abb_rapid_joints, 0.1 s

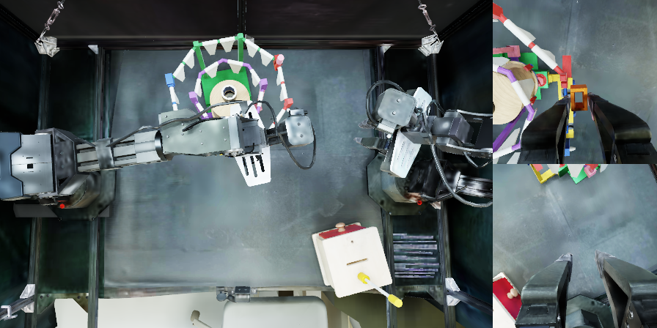R joints -21 -42 28 -2 72 3, 90 -240 300, 21 48 -85, 92 -39 1, 24. L joints 7 22 -31 2 86 -6, 67 -28 249, 5 -24 -97, -98 -20 0, 17. Camera -20 6 857, 9 -2 -100, -1 -100 2
T_ROB_R: MoveAbsJ [-21.2,-41.8,28.0,-1.6,71.9,2.9], vmax, fine, tool0;
T_ROB_R: g_MoveTo 23.6;
T_ROB_L: MoveAbsJ [7.2,21.7,-31.3,1.8,85.7,-5.8], vmax, fine, tool0;
T_ROB_L: g_MoveTo 17.5;

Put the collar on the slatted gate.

T_ROB_R: g_MoveTo 23.5;
T_ROB_L: MoveAbsJ [7.9,22.5,-33.5,1.2,86.1,-4.1], vmax, fine, tool0;
T_ROB_L: g_MoveTo 0.0;
